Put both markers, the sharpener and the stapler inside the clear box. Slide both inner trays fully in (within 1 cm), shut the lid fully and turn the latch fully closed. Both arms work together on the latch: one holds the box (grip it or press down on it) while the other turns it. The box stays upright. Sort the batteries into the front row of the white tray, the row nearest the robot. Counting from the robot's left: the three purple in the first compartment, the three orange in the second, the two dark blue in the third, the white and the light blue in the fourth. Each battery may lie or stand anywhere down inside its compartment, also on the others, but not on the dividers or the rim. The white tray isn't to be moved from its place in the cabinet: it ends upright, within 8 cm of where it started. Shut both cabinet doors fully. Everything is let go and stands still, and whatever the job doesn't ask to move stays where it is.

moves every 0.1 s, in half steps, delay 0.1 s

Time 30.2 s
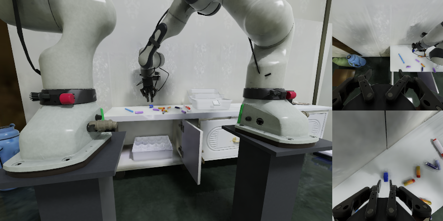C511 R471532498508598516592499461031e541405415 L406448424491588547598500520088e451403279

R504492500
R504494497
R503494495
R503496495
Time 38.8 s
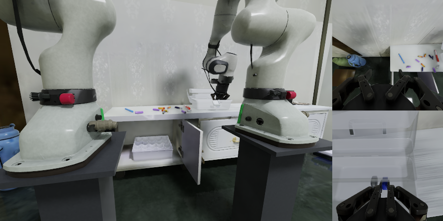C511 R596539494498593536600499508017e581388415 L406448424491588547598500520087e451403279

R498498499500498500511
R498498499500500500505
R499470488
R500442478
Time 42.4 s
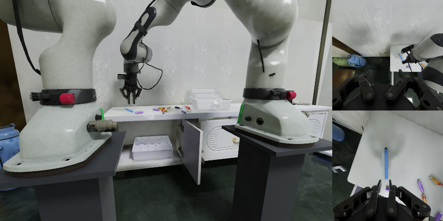C511 R446531456499600500580501560028e535401403 L406448424491588547598500520087e451403279

R501502507
R504496505
R504494505
R505494503
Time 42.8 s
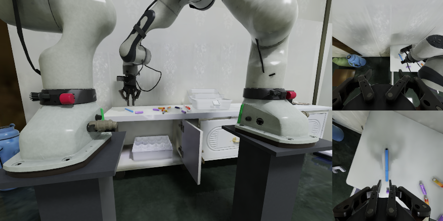C511 R445532457499600501581500559028e534403404 L406448424491588547598500520087e451403279

R504496500
R504498500
hold
hold
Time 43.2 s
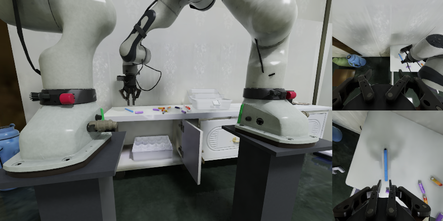C511 R446532457500600501581500558028e535403405 L406448424491588547598500520087e451403279

hold
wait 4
R500522500
R502544501500498500500
R502556501
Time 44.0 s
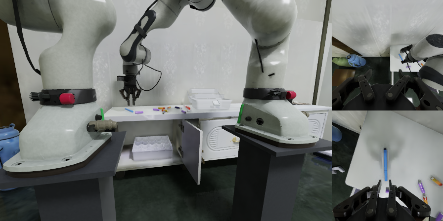C511 R446533457501600500581499558028e534404405 L406448424491588547598500520087e451403279

R499560502
R495552504
R493540505
R492524507
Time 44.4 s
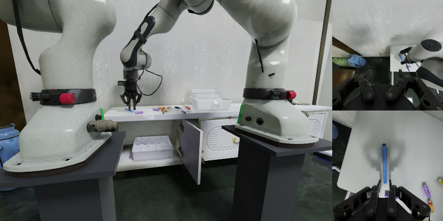C511 R447541456502600499581499559028e533406406 L406448424491588547598500520087e451403279

R491512509
R491504509
R491502509
R494504508
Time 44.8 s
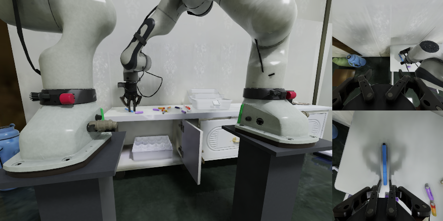C511 R446542456501600500581499559028e532408407 L406448424491588547598500520087e451403279

R497506505
R500506504
R501504503
hold
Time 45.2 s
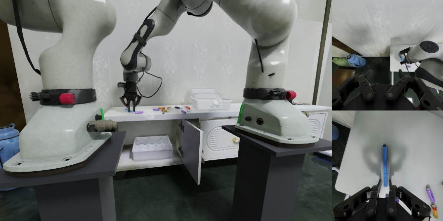C511 R446542457500600500581500558028e532408407 L406448424491588547598500520087e451403279

hold
hold
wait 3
R501498498501498498472
R501498498501498498472
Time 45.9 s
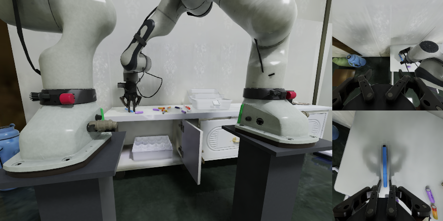C511 R446542457500600500581500559028e532408407 L406448424491588547598500520087e451403279

R501498498501500498472
R501498498498500499488
R512466502498498499490
R524434506498496499490
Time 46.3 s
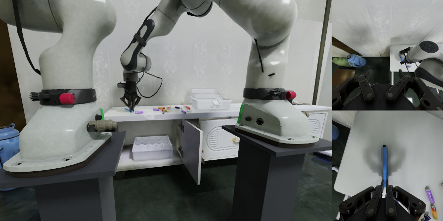C511 R446542457500600501580499560010e532407407 L406448424491588547598500520087e451403279

R570410516494486499490
R614394523492478498490
R660406526489472499490
R688422520487470500490
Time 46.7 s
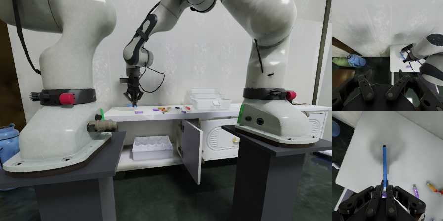C511 R455531465502600501573498568010e539401407 L406448424491588547598500520087e451403279

R696442509487468500490
R694454499487468500490
R686458493487468500490
R681456490489470499490
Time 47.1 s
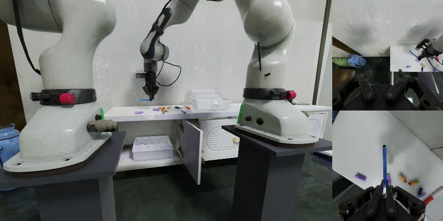C511 R484525473505600497559499580010e552391406 L406448424491588547598500520087e451403279

R679450489493470496490
R681446490497470496490
R684442492502470492490
R688440494506472489490
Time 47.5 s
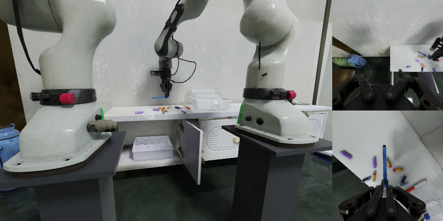C511 R509520476509600496545499589010e563384402 L406448424491588547598500520087e451403279

R687440491509472487490
R685442490509474487490
R685446490510474485490
R683448491512476486490
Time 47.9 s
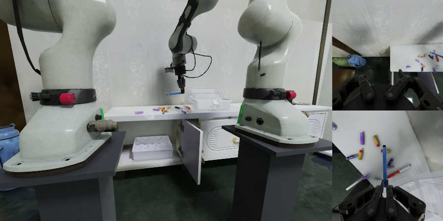C511 R537513480517598503531492595010e573379394 L406448424491588547598500520087e451403279

R682456493515476485490
R679462493515474485490
R677478493513470484490
R675492492514468482490
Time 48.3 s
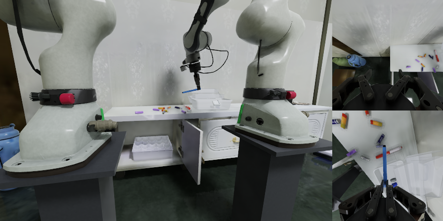C511 R565508484527595512517483597010e581376387 L406448424491588547598500520087e451403279

R649534491508462480490
R624570487502458479490
R571594485497464485490
R532608490494474490490
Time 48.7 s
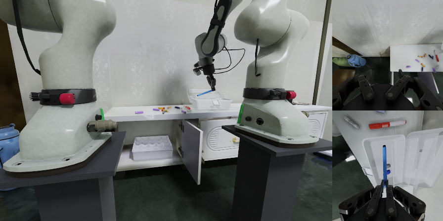C511 R588513485536591522494478597010e584376387 L406448424491588547598500520087e451403279

R506600497495486497490
R496590503496494500490
R495568509
R498552512
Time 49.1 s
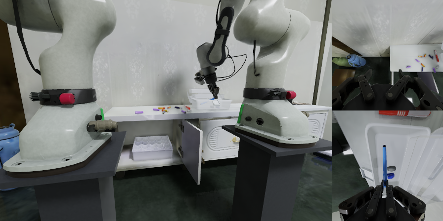C511 R588526484537590522486482597010e582378396 L406448424491588547598500520087e451403279

R499532511
R500518504
R499510502
R498506499
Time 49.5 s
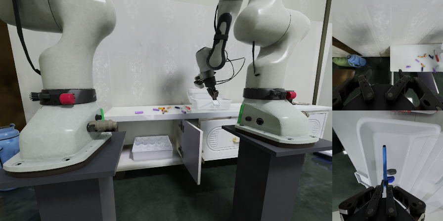C511 R589529486538590521486483597010e581380401 L406448424491588547598500520087e451403279

R499506497
R499506497
R500506496
R501506494
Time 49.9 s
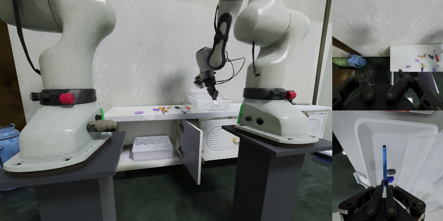C511 R589529486537590522487481597010e581380401 L406448424491588547598500520087e451403279

R499506493
R497504492
R497502494
R497500494
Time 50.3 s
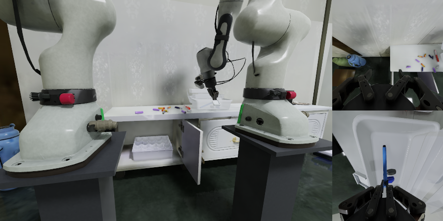C511 R589530486536591522487481597010e581381402 L406448424491588547598500520087e451403279

R497498496
hold
hold
hold
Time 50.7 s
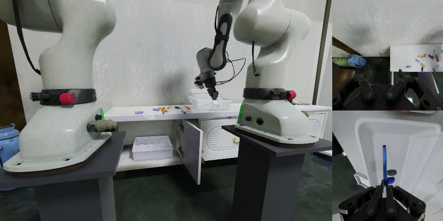C511 R588531486536591522487482597010e581381402 L406448424491588547598500520087e451403279

hold
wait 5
R500496500501500498514
R500496500501500498510
R500496500501500498510
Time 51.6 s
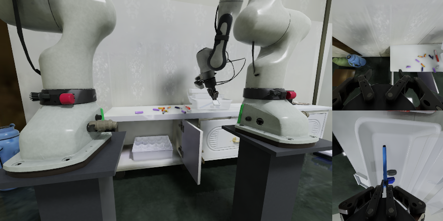C511 R588531486536591522487481597018e581381402 L406448424491588547598500520087e451403279

R501496498
R488464492
R474432484
R450390479504510502500
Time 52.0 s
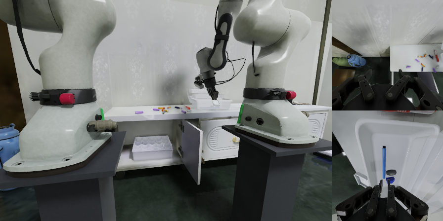C511 R588528486537590523487481597020e582379398 L406448424491588547598500520087e451403279

R427360471506518505500
R413384482512534508500
R405422492516548513500
R405474505519560516500
